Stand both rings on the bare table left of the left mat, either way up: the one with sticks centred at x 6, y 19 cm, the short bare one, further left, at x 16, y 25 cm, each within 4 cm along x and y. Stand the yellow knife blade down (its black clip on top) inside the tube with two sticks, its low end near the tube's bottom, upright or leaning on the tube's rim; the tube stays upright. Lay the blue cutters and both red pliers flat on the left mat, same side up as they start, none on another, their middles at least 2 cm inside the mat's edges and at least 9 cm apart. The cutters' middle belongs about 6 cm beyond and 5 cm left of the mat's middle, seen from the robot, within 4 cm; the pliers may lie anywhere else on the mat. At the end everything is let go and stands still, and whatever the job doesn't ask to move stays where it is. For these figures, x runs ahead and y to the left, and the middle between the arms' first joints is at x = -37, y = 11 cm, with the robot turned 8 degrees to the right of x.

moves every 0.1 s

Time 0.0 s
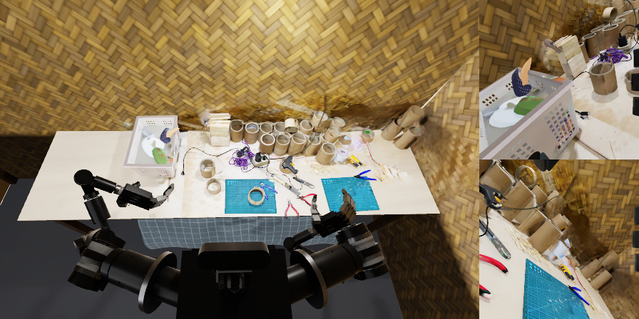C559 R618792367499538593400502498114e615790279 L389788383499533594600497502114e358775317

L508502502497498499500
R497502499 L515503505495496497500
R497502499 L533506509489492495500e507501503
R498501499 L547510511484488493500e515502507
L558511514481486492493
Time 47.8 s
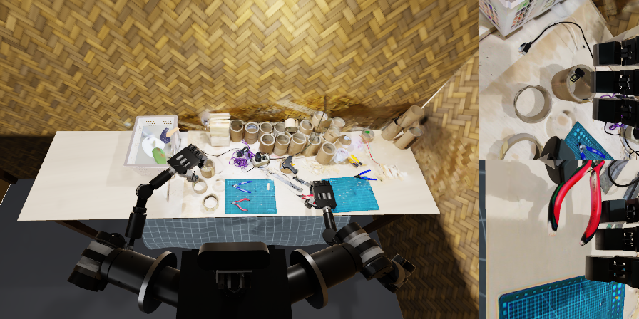C559 R612834384500600500440500420032e658770270 L451789403500600500509500600046e380787303

hold
hold
hold
R493500499
R485500499500498500500
R468500498500496500500
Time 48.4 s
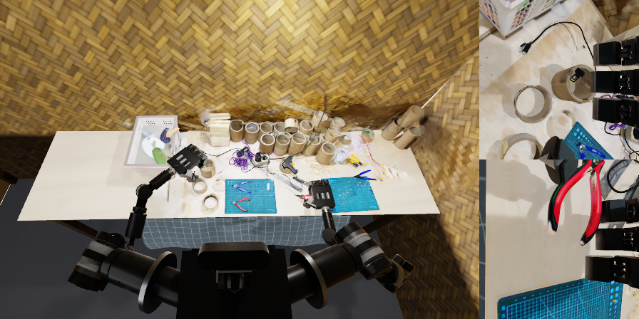C559 R609834384501600500442501419032e656771270 L451789403500600500509500600046e380787303

R453499497501494500500
R442499496500493501500
R440499496500493501500
R437499496500493502500
R437499496500492501500
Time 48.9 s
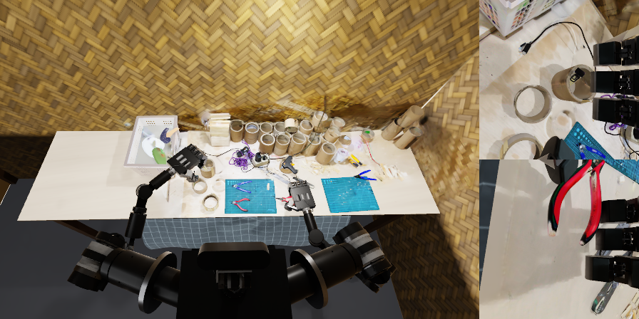C559 R579834381501600501453501412032e643780271 L451789403500600500509500600046e380787303

R437501497500492501500
R437504497500493501500
R444507497501494500500
R450509497501494500500
R468510499500496500500
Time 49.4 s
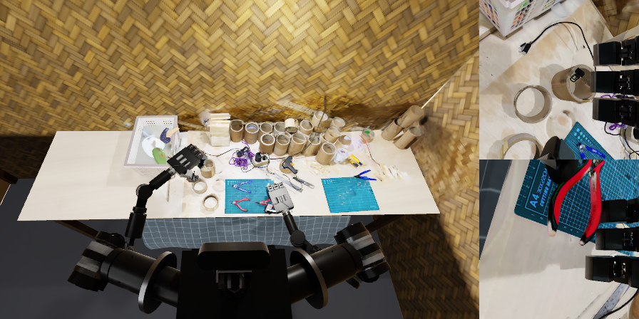C559 R550838378500600501463501407032e628787275 L451789403500600500509500600046e380787303

R481510500
R492508500500499500510
R498504501501499500510
R500499501501500500520
R501497500500500500520
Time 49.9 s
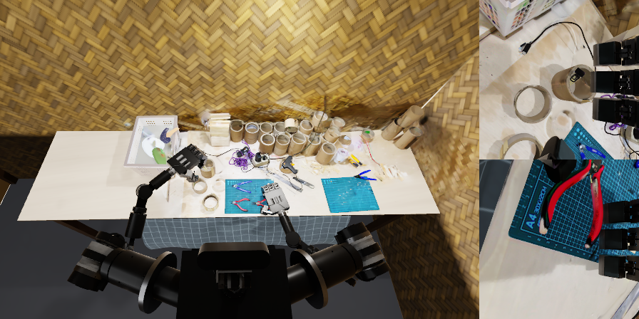C559 R547840378500600501465501406058e625788277 L451789403500600500509500600046e380787303

R500496500500500500523
R500496500500500500516
R500497500500500500511
R500498500500500500505
hold
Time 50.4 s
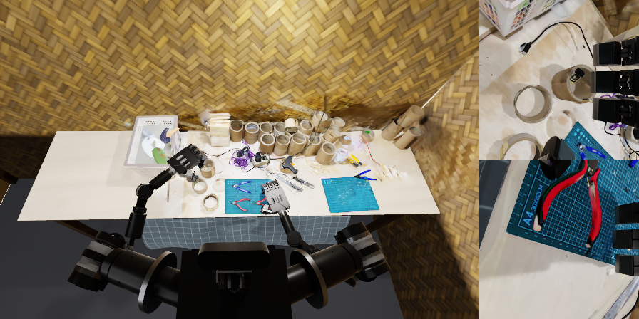C559 R547839379500600501465501406083e625788276 L451789403500600500509500600046e380787303

hold
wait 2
R500495500
R500491500
R503481499
R507472498
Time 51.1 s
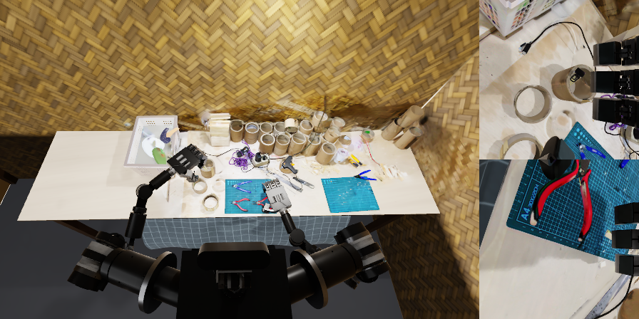C559 R549833379501600502465502406083e627787273 L451789403500600500509500600046e380787303

R517468494
R526466492
R535468490
R538470489
R537474490
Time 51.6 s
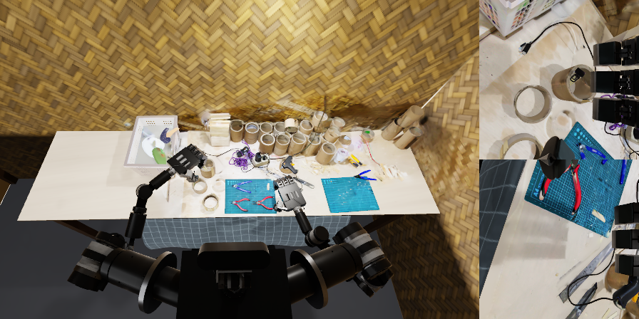C559 R564815375500600501465501406083e640780267 L451789403500600500509500600046e380787303

R535475491
R525483494
R515490496
R507495498e504496496
R502499499e498499495
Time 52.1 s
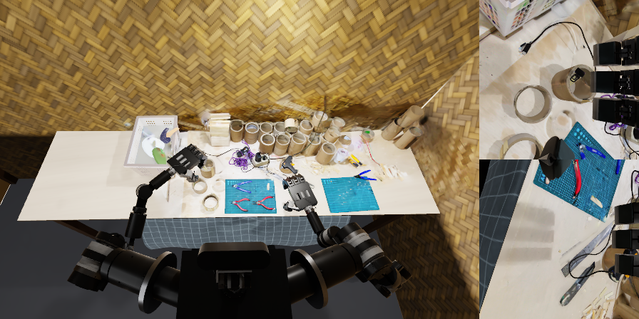C559 R574808373500600502465502406083e652773266 L451789403500600500509500600046e380787303

hold
hold
hold
hold
hold
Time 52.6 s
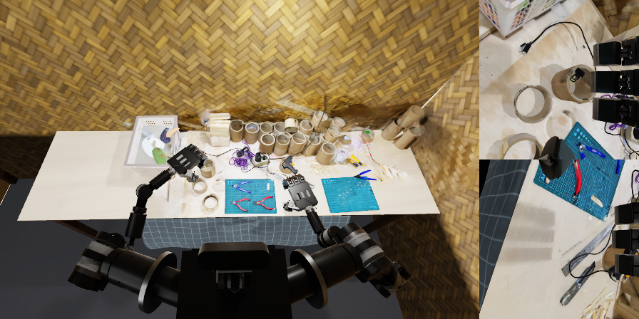C559 R574808373500600502465502406083e652773265 L451789403500600500509500600046e380787303

hold
hold
hold
hold
hold
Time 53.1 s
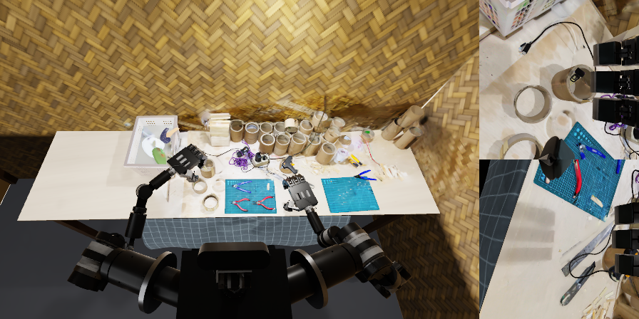C559 R574808373500600502465502406083e652773265 L451789403500600500509500600046e380787303

hold
hold
hold
hold
hold
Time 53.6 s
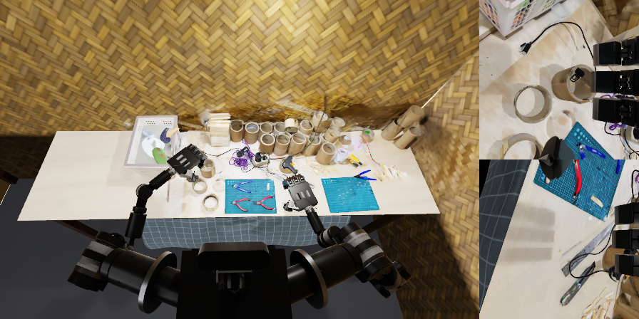C559 R574808373500600502465502406083e652773265 L451789403500600500509500600046e380787303

done
